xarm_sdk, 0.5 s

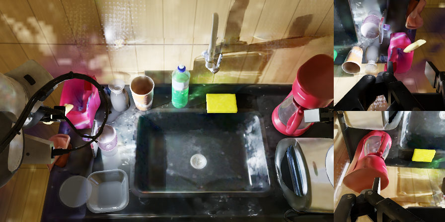R 347 -314 393, 45 -1 -89, -5 100 -4, 88. L 349 327 366, 39 3 -92, -1 100 3, 50. Camera 4 42 987, 51 1 -86, 1 -100 0
right.set_servo_cartesian([347.1, -313.5, 392.6, -177.6, 26.9, -176.0])
right.set_gripper_position(850)
left.set_servo_cartesian([349.2, 326.7, 365.9, 178.4, 22.7, 179.8])
left.set_gripper_position(482)

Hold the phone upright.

right.set_servo_cartesian([349.4, -182.9, 327.4, -177.0, 17.5, -163.8])
left.set_servo_cartesian([417.8, 281.9, 254.9, 172.5, 1.4, 178.4])
left.set_gripper_position(485)
